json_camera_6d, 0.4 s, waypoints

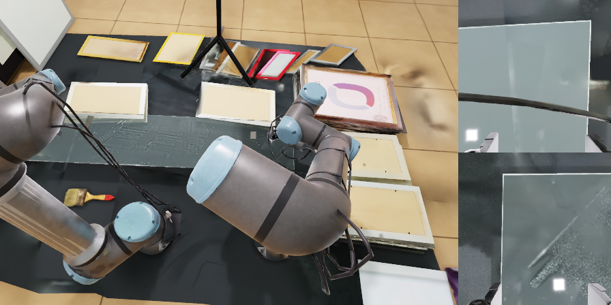R 217 -33 987, -11 46 88, -99 -12 -6, 88. L -725 -73 985, 5 47 88, -100 -4 8, 88. Camera 940, 2 -46 -89
{"right": {"position": [0.217, -0.033, 0.987], "rotation": [-0.078, 0.881, -0.467, -0.991, -0.118, -0.058], "gripper": 0.088}, "left": {"position": [-0.725, -0.073, 0.985], "rotation": [-0.076, 0.882, -0.465, -0.996, -0.042, 0.084], "gripper": 0.088}}

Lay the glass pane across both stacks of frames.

{"right": {"position": [0.213, -0.065, 1.004], "rotation": [-0.069, 0.882, -0.467, -0.992, -0.110, -0.062], "gripper": 0.088}, "left": {"position": [-0.723, -0.104, 1.002], "rotation": [-0.072, 0.885, -0.461, -0.995, -0.034, 0.090], "gripper": 0.087}}
